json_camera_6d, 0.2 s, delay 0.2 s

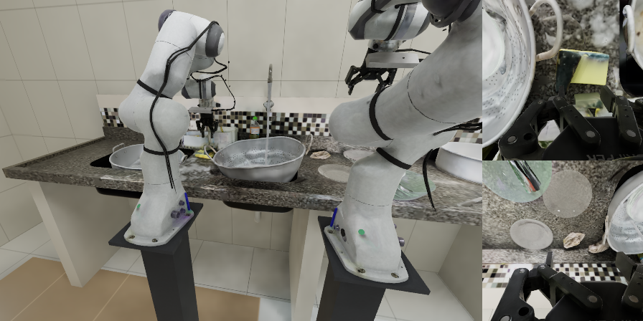R 460 -250 775, 8 66 75, -98 -7 17, 88. L -203 -146 1237, -1 96 29, -95 -9 28, 55. Camera 628, 0 -93 -37
{"right": {"position": [0.460, -0.250, 0.775], "rotation": [-0.166, 0.747, -0.644, -0.983, -0.075, 0.167], "gripper": 0.088}, "left": {"position": [-0.203, -0.146, 1.237], "rotation": [-0.298, 0.272, -0.915, -0.955, -0.090, 0.284], "gripper": 0.055}}

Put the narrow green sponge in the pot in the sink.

{"right": {"position": [0.460, -0.250, 0.775], "rotation": [-0.166, 0.747, -0.644, -0.983, -0.075, 0.167], "gripper": 0.088}, "left": {"position": [-0.190, -0.144, 1.223], "rotation": [-0.316, 0.271, -0.909, -0.948, -0.120, 0.294], "gripper": 0.055}}
